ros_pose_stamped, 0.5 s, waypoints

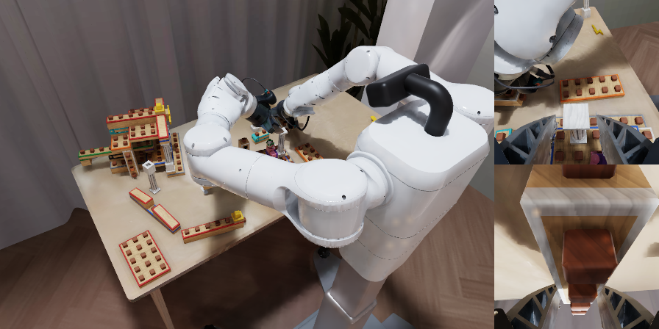R 676 -250 40, 67 -21 -71, 29 96 0, 31. L 473 -83 182, -16 -69 -71, -97 25 -2, 39. Camera -238 542 957, 57 -40 -71, -58 -82 0
right_pose: {position: {x: 0.6762, y: -0.2503, z: 0.0402}, orientation: {x: 0.138, y: 0.915, z: -0.057, w: 0.376}}
right_gripper: {position: 0.0311}
left_pose: {position: {x: 0.4728, y: -0.0830, z: 0.1816}, orientation: {x: 0.563, y: -0.733, z: 0.243, w: 0.294}}
left_gripper: {position: 0.0390}

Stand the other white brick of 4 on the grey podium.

right_pose: {position: {x: 0.6738, y: -0.2573, z: 0.0798}, orientation: {x: 0.178, y: 0.907, z: -0.041, w: 0.380}}
right_gripper: {position: 0.0000}
left_pose: {position: {x: 0.4727, y: -0.0753, z: 0.1919}, orientation: {x: 0.550, y: -0.744, z: 0.245, w: 0.288}}
left_gripper: {position: 0.0400}
